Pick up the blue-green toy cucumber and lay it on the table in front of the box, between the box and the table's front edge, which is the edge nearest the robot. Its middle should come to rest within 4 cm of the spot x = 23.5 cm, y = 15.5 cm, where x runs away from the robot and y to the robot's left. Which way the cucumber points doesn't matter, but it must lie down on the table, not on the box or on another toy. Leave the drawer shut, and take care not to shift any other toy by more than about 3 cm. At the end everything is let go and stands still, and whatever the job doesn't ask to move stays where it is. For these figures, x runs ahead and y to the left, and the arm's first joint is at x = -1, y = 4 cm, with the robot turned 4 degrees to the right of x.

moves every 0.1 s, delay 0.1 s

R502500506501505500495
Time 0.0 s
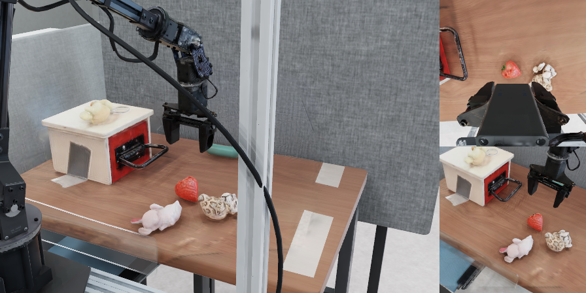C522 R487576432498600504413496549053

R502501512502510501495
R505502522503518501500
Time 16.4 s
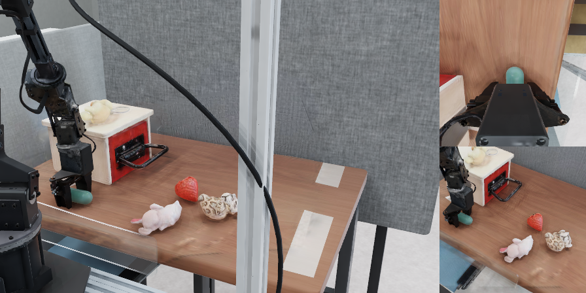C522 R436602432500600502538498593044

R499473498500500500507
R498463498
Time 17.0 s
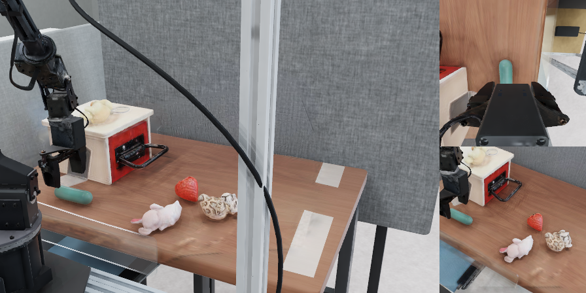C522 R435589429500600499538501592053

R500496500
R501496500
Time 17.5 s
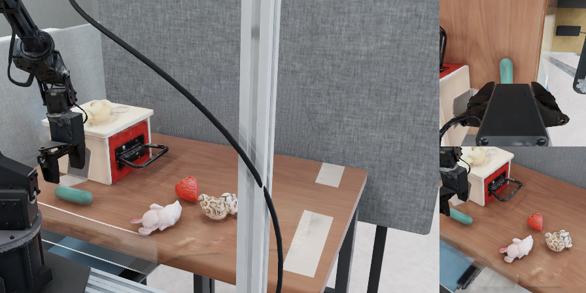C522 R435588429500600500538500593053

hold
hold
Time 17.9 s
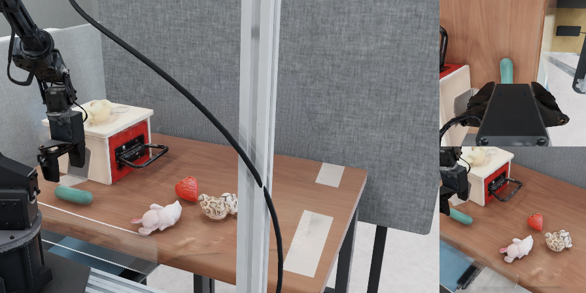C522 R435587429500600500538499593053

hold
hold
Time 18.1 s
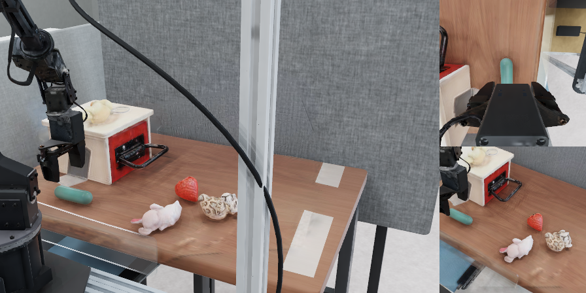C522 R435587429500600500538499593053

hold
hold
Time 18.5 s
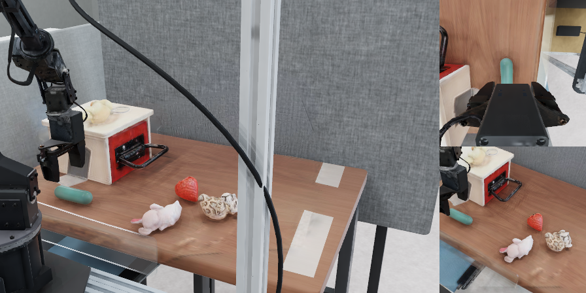C522 R435587429500600501538499593053

hold
hold
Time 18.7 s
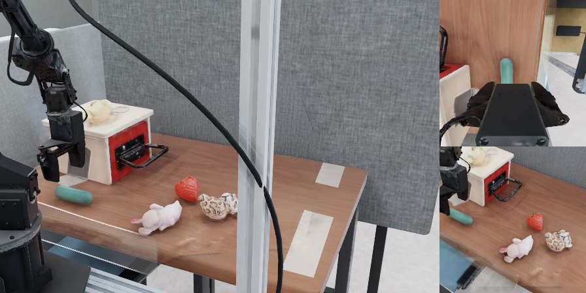C522 R435587429500600501538499593053

hold
hold
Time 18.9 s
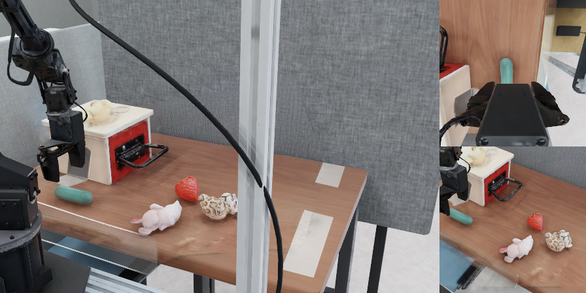C522 R435587429500600501538499593053

done
